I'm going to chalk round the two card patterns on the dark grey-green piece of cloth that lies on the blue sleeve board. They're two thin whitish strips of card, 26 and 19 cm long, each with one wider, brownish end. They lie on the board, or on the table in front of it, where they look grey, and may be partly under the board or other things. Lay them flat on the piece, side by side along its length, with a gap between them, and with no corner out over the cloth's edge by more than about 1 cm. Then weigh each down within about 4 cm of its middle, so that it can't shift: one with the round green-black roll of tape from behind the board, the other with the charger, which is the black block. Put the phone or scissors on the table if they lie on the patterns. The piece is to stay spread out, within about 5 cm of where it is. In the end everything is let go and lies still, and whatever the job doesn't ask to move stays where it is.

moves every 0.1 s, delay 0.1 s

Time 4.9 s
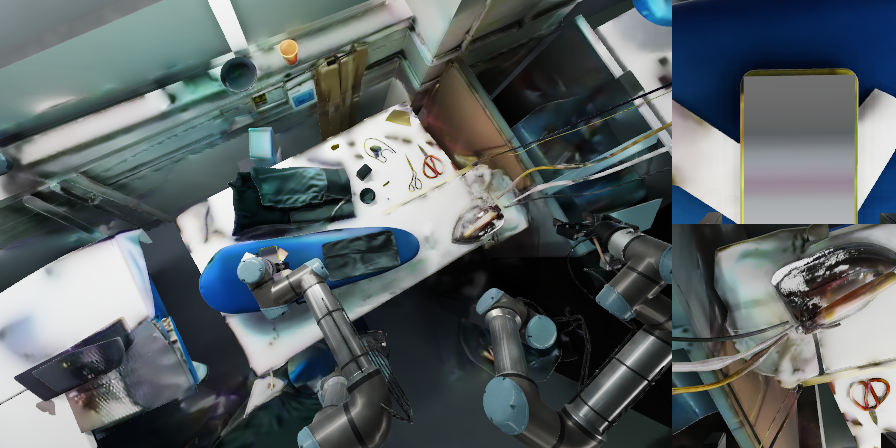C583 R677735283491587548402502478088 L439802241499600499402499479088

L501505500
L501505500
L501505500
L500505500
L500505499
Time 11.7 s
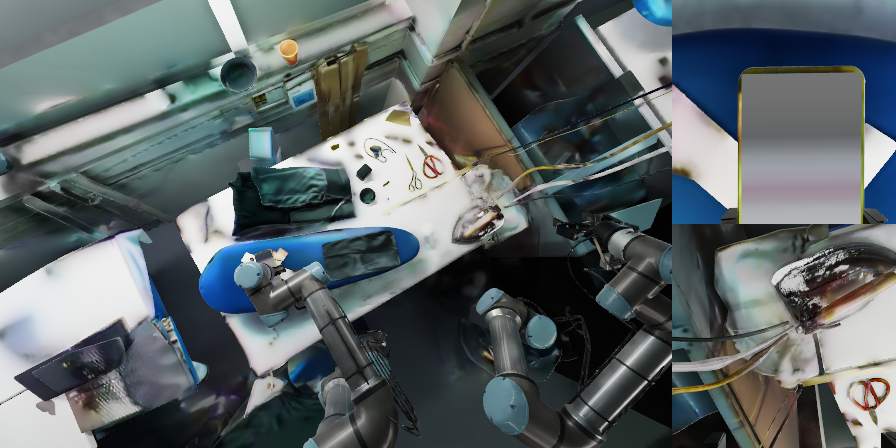C583 R677735283491587548402502478088 L439793237498600498406498465068

hold
hold
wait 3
L499501495500498500490
L496501481500490500490
L492501460500479500490
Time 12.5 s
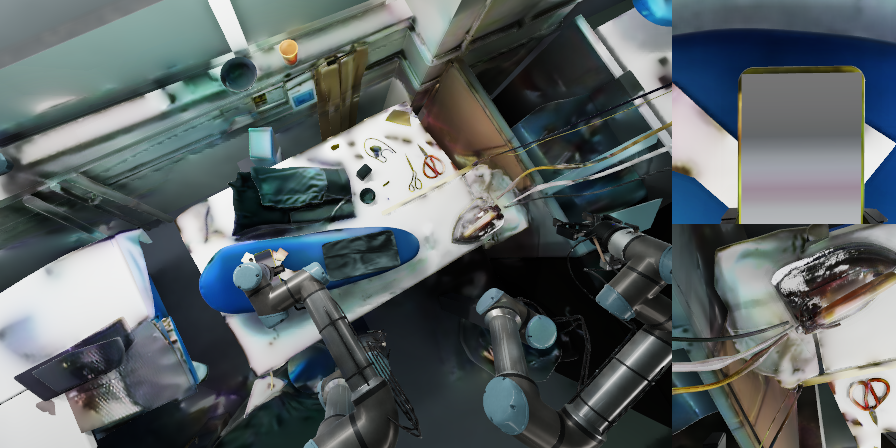C583 R677735283491587548402502478088 L439793237498600499407498464068

L489502436500466500490
L489503413501454500490
L491504396501445499490
L497506385501438499490
L503509381501435499490
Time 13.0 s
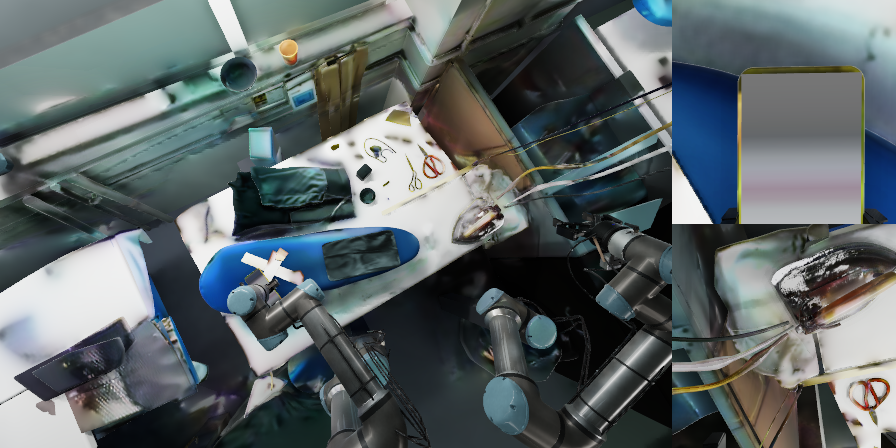C583 R677735283491587548402502478088 L435793214499600499429499429068

L510510385501436499490
L515511395501440499490
L517511412501449500490
L515509434501461500490
L511507457500474500490
